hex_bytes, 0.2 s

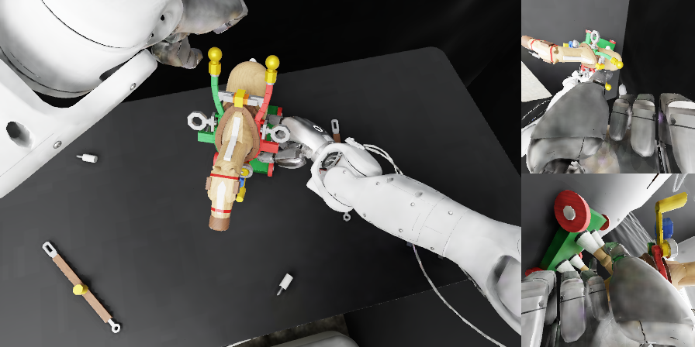R -10 657 304, -83 55 3, -4 0 -100, 31, tips -41 -80 195, -38 -119 195, -18 -80 94, 2 -81 88, 23 -81 82. L -69 341 299, -20 90 38, 60 -19 78, 32, tips -41 80 195, -40 119 195, -17 77 97, 3 78 91, 24 78 85. Camera 727, 0 94 34, 100 0 0

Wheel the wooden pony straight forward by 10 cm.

805804821800800800A9C800800800800800800800800800800800800800800800800800800800800800A7C800800800800800800800800800800800800800800800
